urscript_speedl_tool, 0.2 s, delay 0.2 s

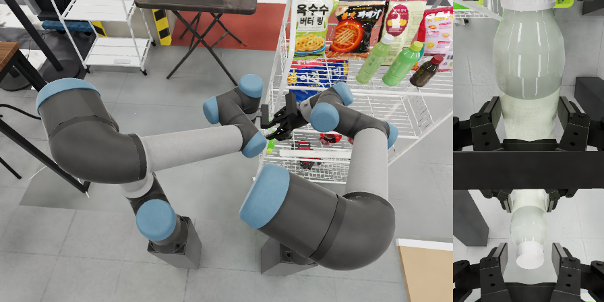R 171 775 544, -66 75 5, 8 0 100, 46. L 67 829 550, -4 100 1, -7 0 -100, 57. Camera 701, 0 86 51, 100 0 0

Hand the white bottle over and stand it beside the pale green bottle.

speedl(in_tool([-0.005, 0.000, -0.022, 0.00, 0.00, 0.00]), a=5) # right
rq_move(118) # right
speedl(in_tool([0.000, 0.000, 0.000, 0.00, 0.00, 0.00]), a=5) # left
rq_move(202) # left
